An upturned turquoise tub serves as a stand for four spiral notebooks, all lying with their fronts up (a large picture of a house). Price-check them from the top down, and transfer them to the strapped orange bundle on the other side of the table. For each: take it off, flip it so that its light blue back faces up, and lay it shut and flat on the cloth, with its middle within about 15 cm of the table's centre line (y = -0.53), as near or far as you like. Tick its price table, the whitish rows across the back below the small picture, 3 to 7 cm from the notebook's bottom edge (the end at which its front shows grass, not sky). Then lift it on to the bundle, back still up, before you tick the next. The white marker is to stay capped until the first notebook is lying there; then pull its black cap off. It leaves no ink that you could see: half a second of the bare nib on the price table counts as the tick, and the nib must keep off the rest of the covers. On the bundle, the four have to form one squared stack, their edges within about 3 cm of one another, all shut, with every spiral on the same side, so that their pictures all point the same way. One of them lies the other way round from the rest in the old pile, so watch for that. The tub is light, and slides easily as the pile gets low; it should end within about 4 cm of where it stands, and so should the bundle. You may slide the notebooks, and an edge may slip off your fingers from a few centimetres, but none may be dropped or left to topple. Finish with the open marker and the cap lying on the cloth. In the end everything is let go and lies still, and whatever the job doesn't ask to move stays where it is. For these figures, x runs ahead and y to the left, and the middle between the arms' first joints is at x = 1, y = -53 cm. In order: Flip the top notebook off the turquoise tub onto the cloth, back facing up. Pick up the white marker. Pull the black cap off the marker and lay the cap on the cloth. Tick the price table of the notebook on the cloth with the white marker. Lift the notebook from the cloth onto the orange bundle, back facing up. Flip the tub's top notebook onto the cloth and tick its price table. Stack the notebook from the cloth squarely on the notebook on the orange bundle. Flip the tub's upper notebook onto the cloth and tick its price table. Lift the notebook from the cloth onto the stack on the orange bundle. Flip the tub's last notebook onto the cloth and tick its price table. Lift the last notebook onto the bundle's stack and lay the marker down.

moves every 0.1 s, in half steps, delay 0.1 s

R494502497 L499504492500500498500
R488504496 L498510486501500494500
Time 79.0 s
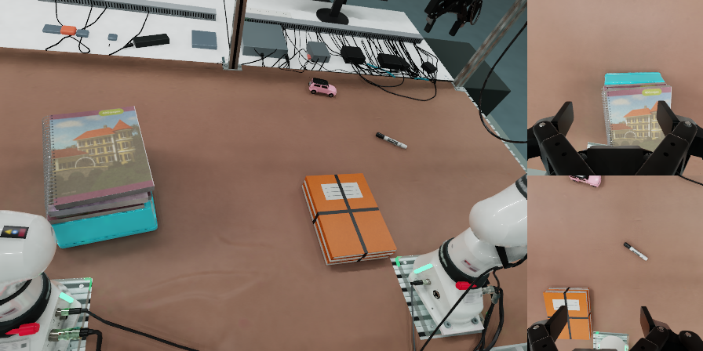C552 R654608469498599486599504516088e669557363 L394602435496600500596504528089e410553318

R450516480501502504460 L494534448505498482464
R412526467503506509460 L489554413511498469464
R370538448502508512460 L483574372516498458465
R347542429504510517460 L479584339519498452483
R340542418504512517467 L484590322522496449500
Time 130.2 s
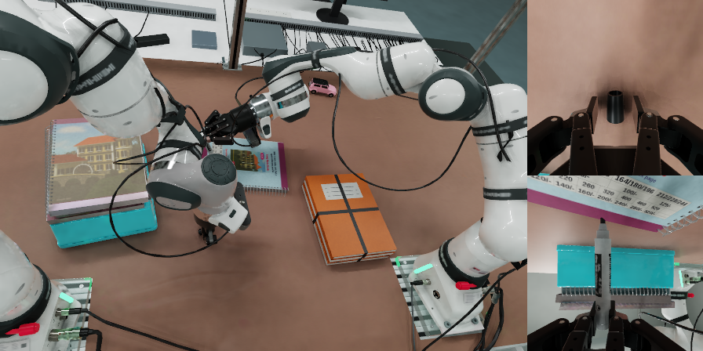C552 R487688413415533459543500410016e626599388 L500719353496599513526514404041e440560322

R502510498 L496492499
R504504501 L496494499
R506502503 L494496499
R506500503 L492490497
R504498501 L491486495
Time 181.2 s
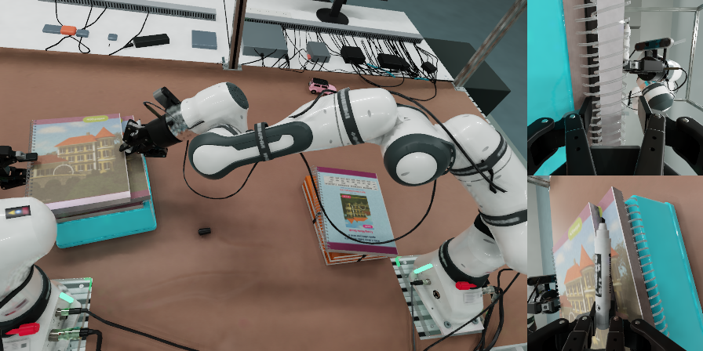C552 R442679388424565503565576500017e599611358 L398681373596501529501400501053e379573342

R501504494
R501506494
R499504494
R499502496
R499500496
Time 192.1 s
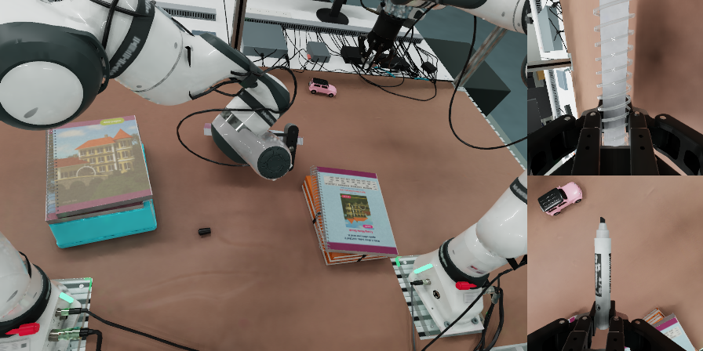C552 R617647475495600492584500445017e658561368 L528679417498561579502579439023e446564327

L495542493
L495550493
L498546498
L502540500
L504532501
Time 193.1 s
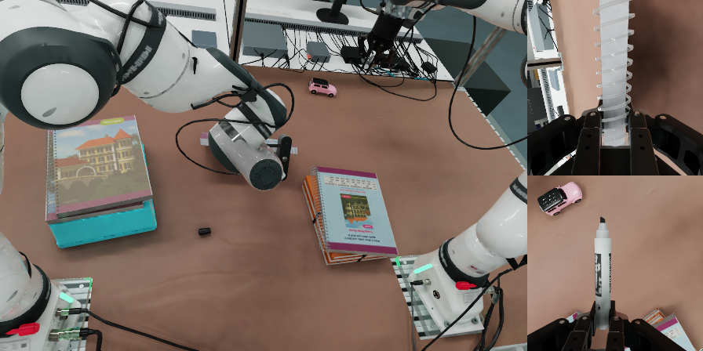C552 R617648475495600492584500445017e658561369 L526689415498562579502579438023e448567329

L508512503500498502540
L508512503500498502540
L508512503500498502540
L508514503498498502528
L506518501498498502515
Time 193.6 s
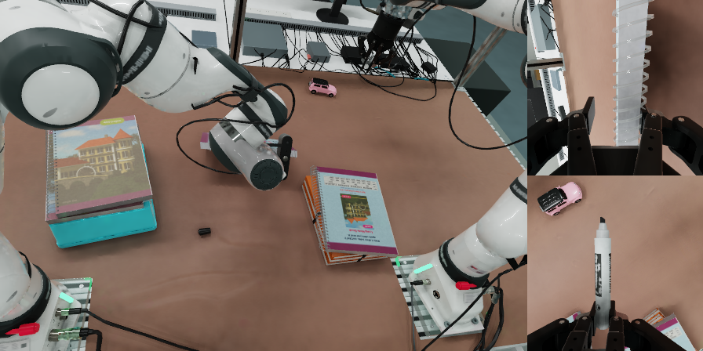C552 R617648475495600492584500445017e658561369 L526688416498561579502579439061e449567329

L504516501
L500514500
L497510504
L495506505
L493502505
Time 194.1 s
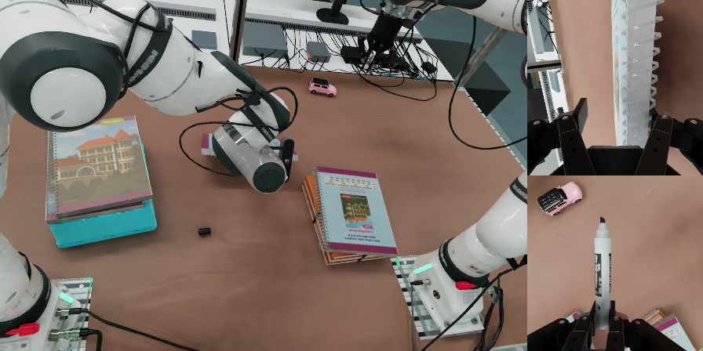C552 R617648475495600492584500445017e658561369 L528690415498562579501579438063e450568330

L491502503
L491502503
L492502501
L491502503
L491502503
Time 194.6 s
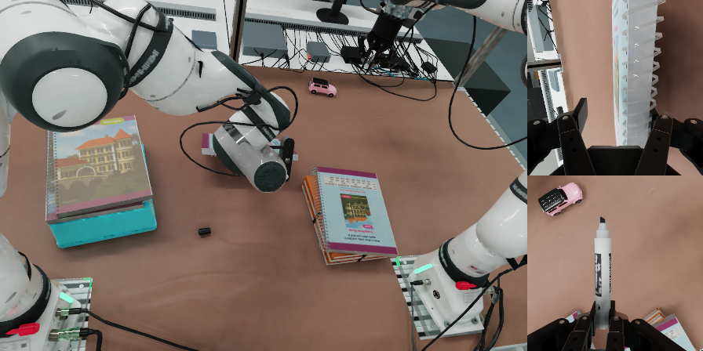C552 R617647475495600492584500445017e658561369 L528690415498562579502579438063e450568330

R498500498 L494506501
L494508497
R474506486495502505490 L496530483
R449510476490506511490 L498552469
R402520453483512520490 L500572460
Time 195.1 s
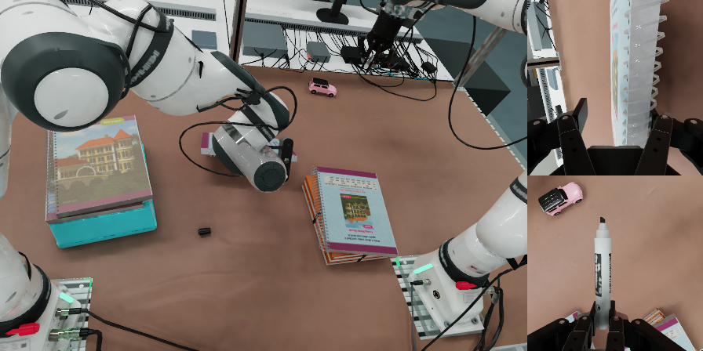C552 R616648475495600492584500445017e658561369 L527692415497562578502578438063e451569331

R364526435474518528490 L503584452
R340530422469520534490 L506578456
R334532419466522535490 L510566463504506499500
R334530419464524537490 L512546473505506497500
R336528419464524537490 L517530480505506495500
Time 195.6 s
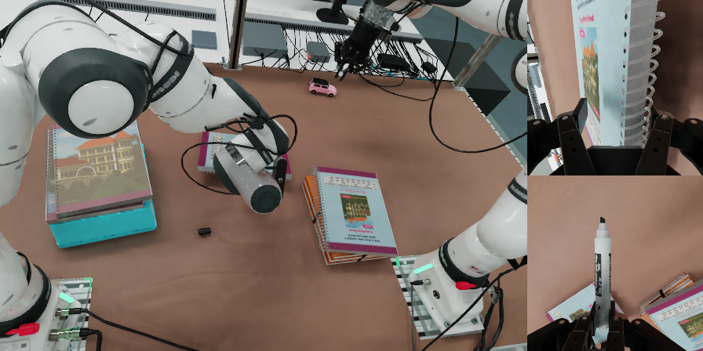C552 R588654462474594477578506437017e654564371 L525709408494564576502577436063e456575334

R338528421466524537490 L519514483507506495500
R338528423466526537490 L519506483507506495500
R338528421466526537490 L521498471507506497500
R340530420464528537490 L520494459507508497500
R342528420464528537490 L522488445507508495500
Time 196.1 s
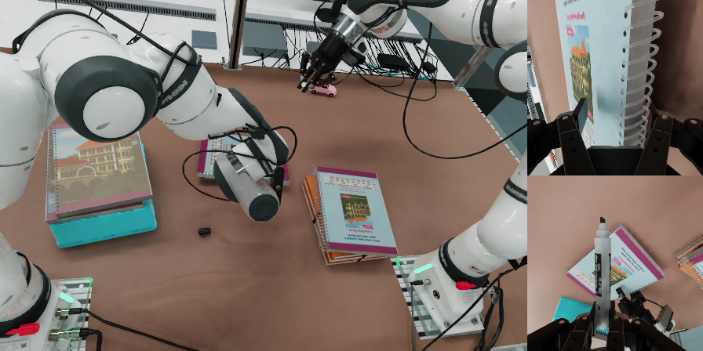C552 R556659448450578463568509427017e648569375 L525713407494564577502577436063e459578335

R344528420464528535490 L520486432505508495500
R344528420464526535490 L515482425505506495500
R344526422464526535490 L510478423503506496500
R346528422466524535490 L504472430503506496500
R347528427468524536490 L500466435501506496500
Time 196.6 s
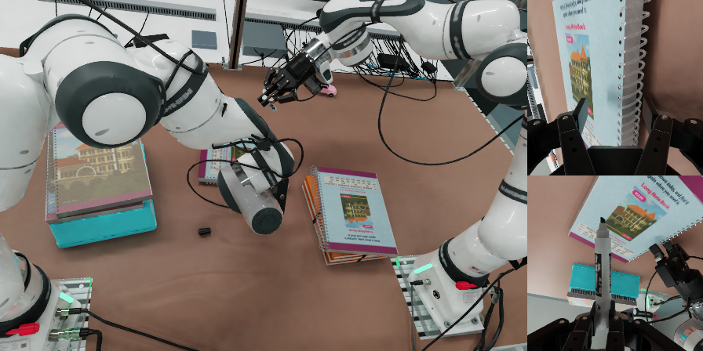C552 R525665433429555457555505416017e641575379 L528713400495562578502578438062e460577333

R355532430471522532490 L494464447
R360534435473520530490 L490464456
R380544448481516521490 L488468462
R397552458487512516490 L485474465
R412560467492510511490 L483478465
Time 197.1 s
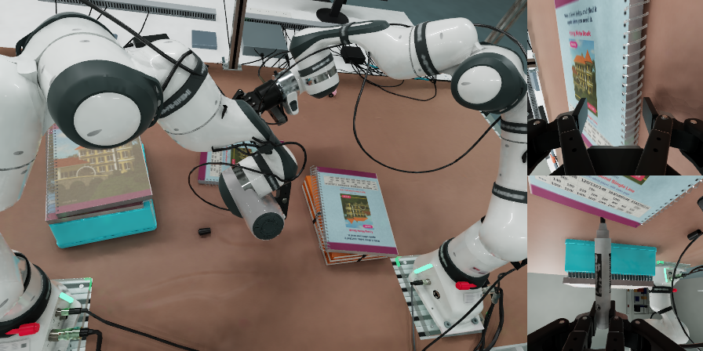C552 R502675418418538456547500412017e633585383 L529711397497562578502578438063e459576331

R422564470495510507490 L483484465
R431558476497508506490 L484492471
R436552478497508506490 L489500480
R453530489497508506490 L493506491
R468512499497508506490 L498508500
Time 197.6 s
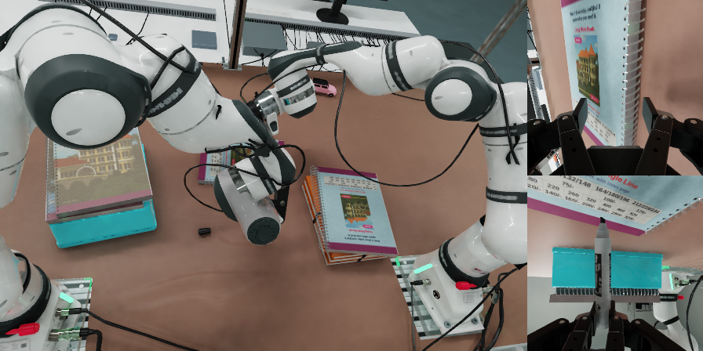C552 R492687412418536456547500412017e626594384 L527708393498562579502579438063e457572329

R479496507497508506490 L504508503
R486486510499508506490 L505508505
R489484508499508506490 L505508505
R491486507497508504490 L505508505
R491488505497508504490 L505508505
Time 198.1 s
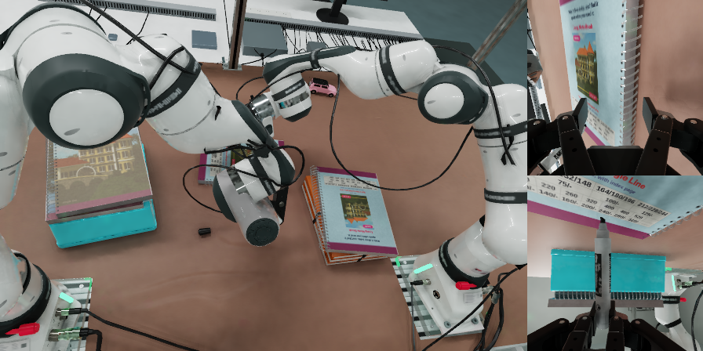C552 R489688412417536457546500411017e624597385 L527708392498562578502579438063e457572328

R493490503497506504490 L505508505
R498494502 L505508505
R502496500 L505506505
R506498501 L505506505
R506500501 L505506505
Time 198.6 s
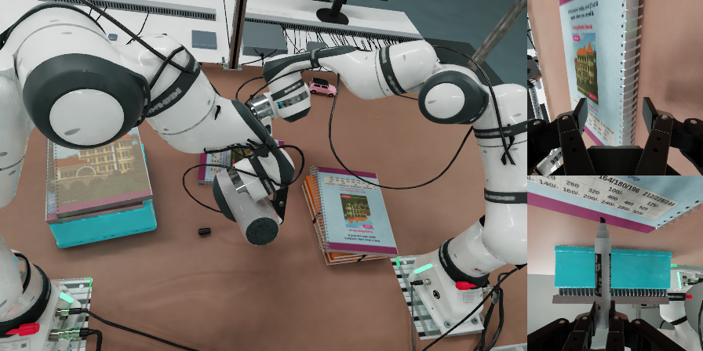C552 R488687412415534459543500410017e624597385 L527708393498562578502578438063e457572328

R506502499 L504506503
R505502497 L504506501
R505504495
R503502494
R503500496
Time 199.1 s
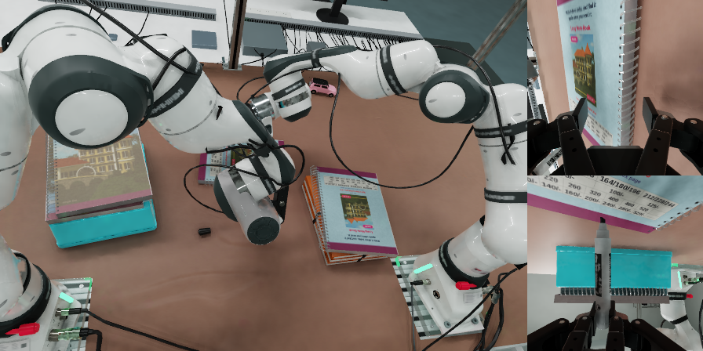C552 R488687412415533459543500410017e624597385 L527709393498563578502578437063e458573329

L500496500
L500496500
L500496500
L500496500
L500496500
L500496500
L500496500
L500496500
L500496500
L500496500
R500498502 L500496500
R499500506 L500496500
R498506514 L500496500
R497514522 L500496500
R499524522
R499532520
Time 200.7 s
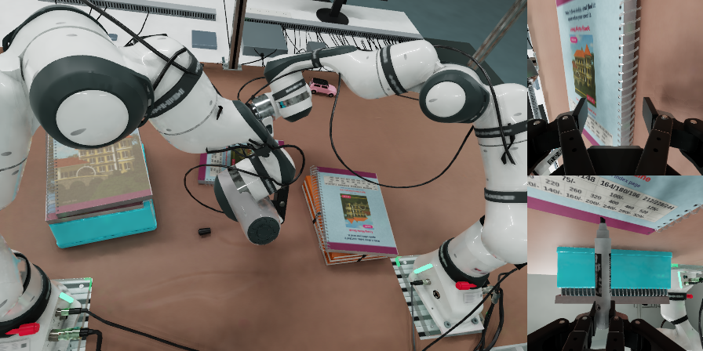C552 R489687414415534460542500409017e625597386 L527709393498563578502578437063e458573329

R500538516
R498540514
R498538514
R496534514
R496526514
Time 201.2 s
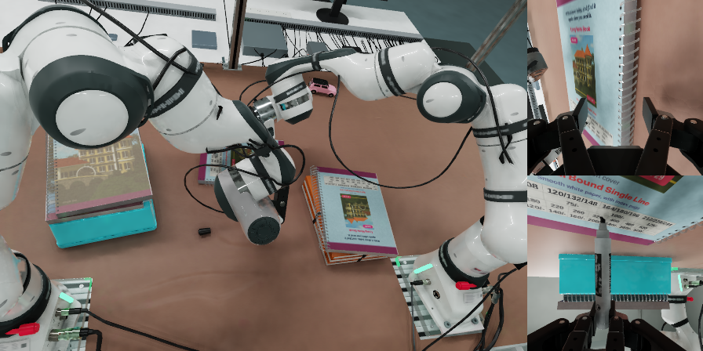C552 R491692415415534460542499409017e625598387 L528709393498563578502578437063e458573329

R494522513
R494520513
R492520513
R492520513
R492520513
R492520513
R492520513
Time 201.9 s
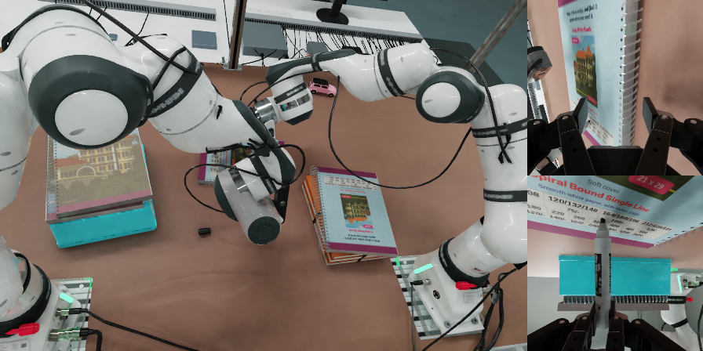C552 R491692415415533460543499410017e625599387 L528709393498563578502578437063e458573329

R492520511
R495520509
R495518507
R499516506505500495490
R501514506505500495490
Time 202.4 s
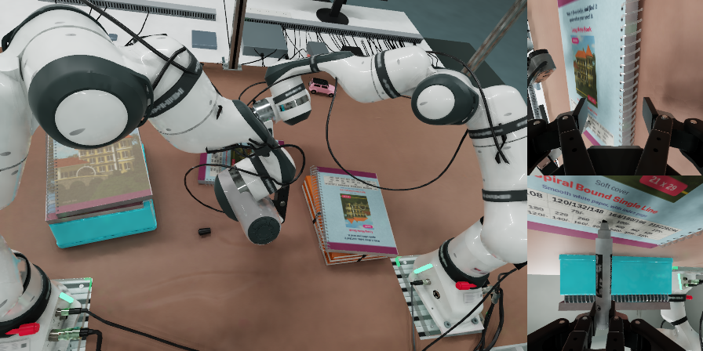C552 R490693416414531458543499410016e624602388 L528709393498563578502578437063e458573329

R503514505505500495490
R503514505505500495490
R503510505505500495490
R503504505505500495490
R505482505505500495490 L498500500502500500516
R507460507505500493490 L498498500502500500516
R525460524522488487490 L500498502498500500516
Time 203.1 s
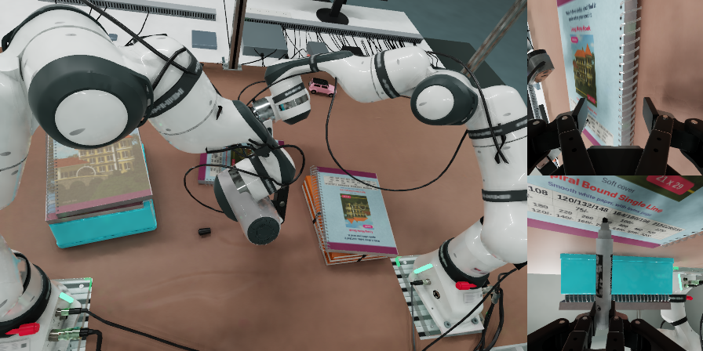C552 R490692417415531459544501410016e624601388 L527709393498562578502578438077e458573329

R543462539535478483490 L502500502494500499500
R566478562556464476490 L501502510478500501500
R580494577569454470490 L499506518460500500500
R586510586580446467490 L496506528444498498500
R584518587584442466490 L500504538436498497500
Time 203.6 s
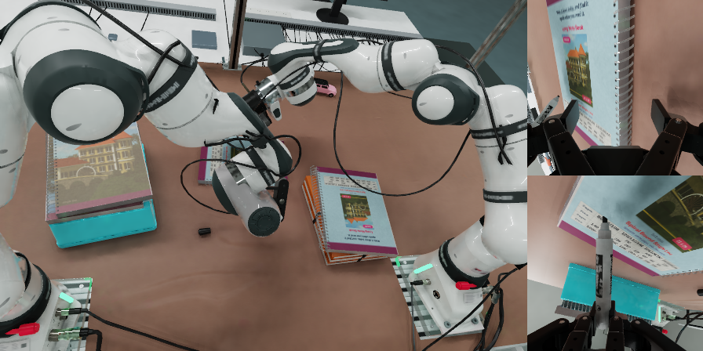C552 R502694431431558457566524429016e624600387 L526710393497573569499569427079e454572331

R582522587588440469490 L506502543434498494500
R582524589589438471490 L512506540434498494500
R582524589587438471490 L518516531447498492500
R581522593585440472490 L525524524459498492500
R566522571568454478490 L530538513473498492500
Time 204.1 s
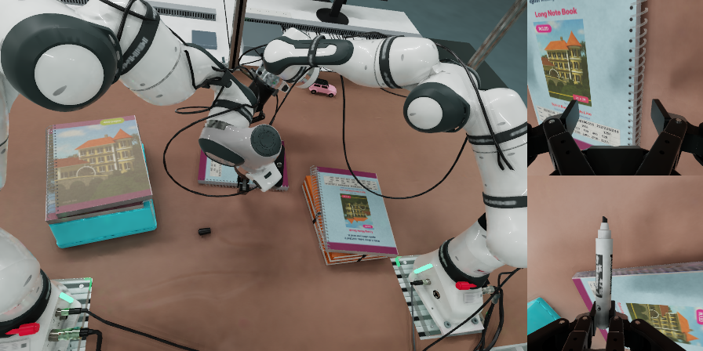C552 R518703451461589479591536481016e621600384 L522708401497592539500539408079e445570338

R553522548551466485490 L536548505481498493500
R540530516528480490490 L536552503487498494500
R531536495515490494490 L533550507489496494500
R522532487507498497490 L531542511491496495500
R516528486 L530536515493496495500
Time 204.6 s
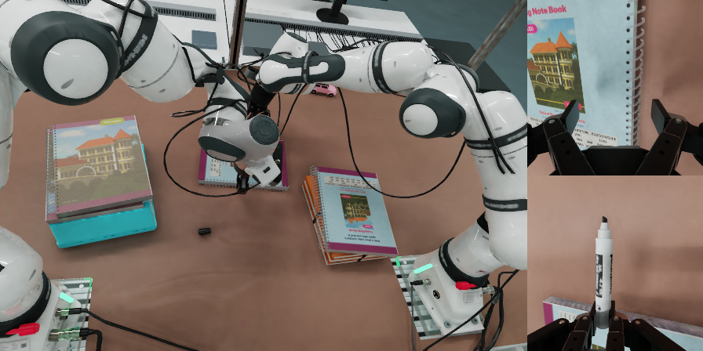C552 R524711456469595492595532502016e618600381 L523713400497594533499533406079e444573342

R511518483 L528532516495496493500
R507508483 L528530516495498493500
R505502482 L526526516495498495500
R505500482 L524524516497498495500
R504498484 L524522516497498495500
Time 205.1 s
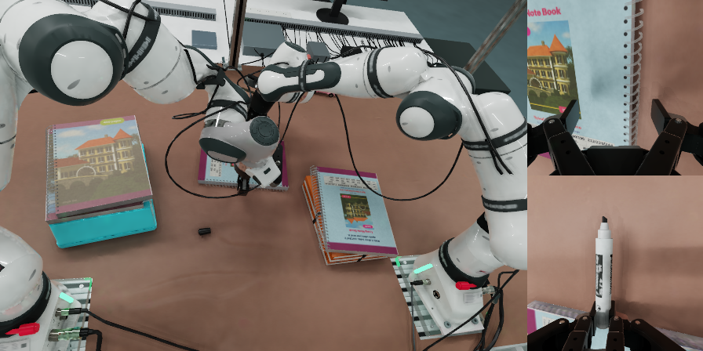C552 R524716455470595493595531502016e617602381 L524714400497595532500532405079e445575344

R504498484 L524522516497498495500
R504494484 L524522516497498495500
R504490486 L522522513497498495500
R502488486 L517518509
R502486488 L512512504
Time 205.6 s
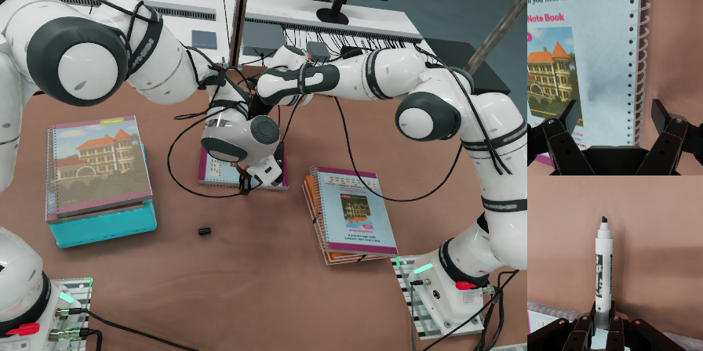C552 R525718455470595493595530502016e617602381 L525715402498595532500532405079e446576345

R502486488 L512512504
R502486488 L512512504
R504486486 L512512504
R506486485 L512512504
R508486487 L512512504
